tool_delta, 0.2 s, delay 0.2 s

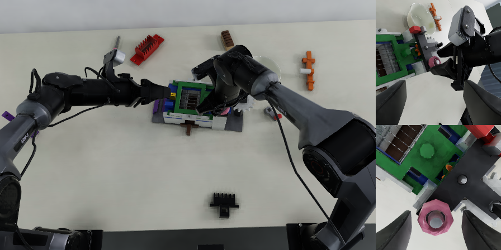R 79 695 357, 0 100 9, 86 -5 51, 52. L -84 597 344, 84 48 25, 54 -74 -41, 60. Camera 830, -2 92 40, 100 2 0

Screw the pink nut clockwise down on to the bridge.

R500501502518509404501 L500500500500500500499
